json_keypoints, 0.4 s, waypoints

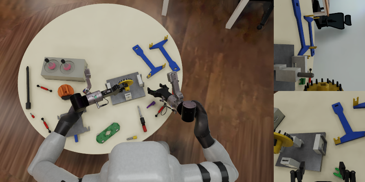R 433 -127 139, 71 43 -56, 31 -90 -31, 71. L 458 34 138, 33 -91 -25, 5 -25 97, 24. Camera 63 -4 1176, 33 -2 -94, -11 -99 -2
{"right": {"points": [348.0, -179.3, 205.8, 419.0, -86.4, 153.0, 446.6, -167.8, 124.5]}, "left": {"points": [418.1, 142.7, 168.0, 459.1, 28.1, 159.4, 457.1, 39.0, 117.0]}}

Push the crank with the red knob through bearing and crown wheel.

{"right": {"points": [298.4, -151.3, 182.4, 344.2, -43.0, 131.0, 358.5, -113.3, 75.7]}, "left": {"points": [418.1, 142.5, 168.0, 458.5, 30.9, 147.8, 457.6, 35.9, 128.4]}}
